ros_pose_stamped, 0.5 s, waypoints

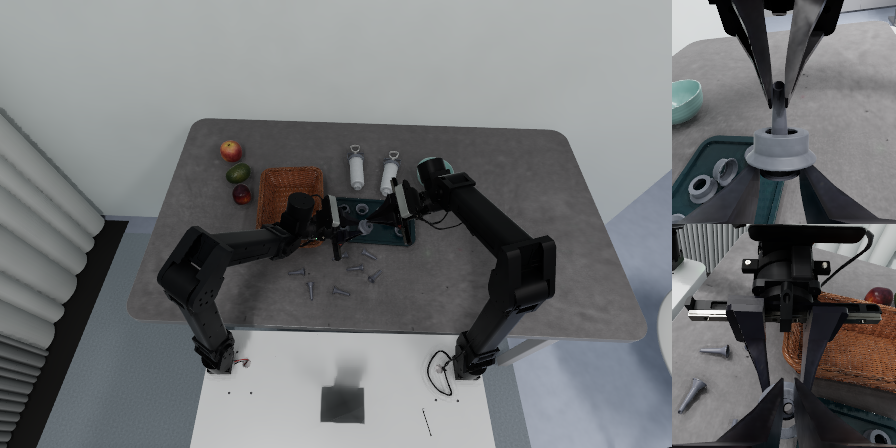R 306 -63 206, -7 89 -46, 97 16 17, 5. L 309 -39 160, 21 -94 -28, -97 -17 -16, 21. Camera -185 22 953, 54 0 -84, 2 -100 1
right_pose: {position: {x: 0.3064, y: -0.0632, z: 0.2057}, orientation: {x: -0.516, y: -0.680, z: -0.391, w: 0.346}}
right_gripper: {position: 0.0048}
left_pose: {position: {x: 0.3094, y: -0.0386, z: 0.1602}, orientation: {x: 0.580, y: -0.551, z: 0.497, w: 0.336}}
left_gripper: {position: 0.0205}

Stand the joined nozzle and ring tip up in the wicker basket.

right_pose: {position: {x: 0.3070, y: -0.0630, z: 0.2057}, orientation: {x: -0.516, y: -0.680, z: -0.391, w: 0.346}}
right_gripper: {position: 0.0000}
left_pose: {position: {x: 0.3103, y: -0.0387, z: 0.1602}, orientation: {x: 0.578, y: -0.552, z: 0.501, w: 0.333}}
left_gripper: {position: 0.0340}
